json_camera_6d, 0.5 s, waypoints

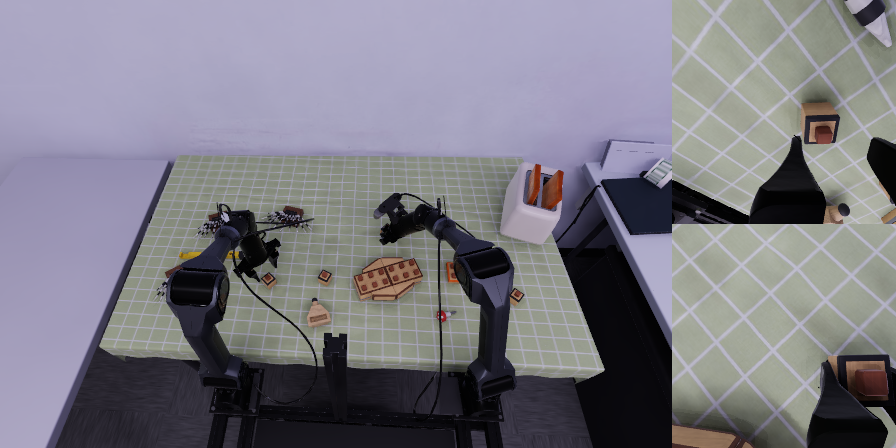R 163 24 1168, -34 20 92, 72 -57 39, 31. L -205 134 1068, 14 63 76, 73 -59 35, 53. Camera 1016, -2 -57 -82
{"right": {"position": [0.163, 0.024, 1.168], "rotation": [-0.602, -0.796, -0.055, 0.721, -0.572, 0.391], "gripper": 0.031}, "left": {"position": [-0.205, 0.134, 1.068], "rotation": [-0.669, -0.510, 0.540, 0.730, -0.587, 0.351], "gripper": 0.053}}

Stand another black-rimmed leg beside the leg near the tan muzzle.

{"right": {"position": [0.141, 0.030, 1.173], "rotation": [-0.595, -0.802, -0.052, 0.734, -0.569, 0.370], "gripper": 0.000}, "left": {"position": [-0.207, 0.138, 1.072], "rotation": [-0.692, -0.462, 0.555, 0.706, -0.591, 0.389], "gripper": 0.054}}
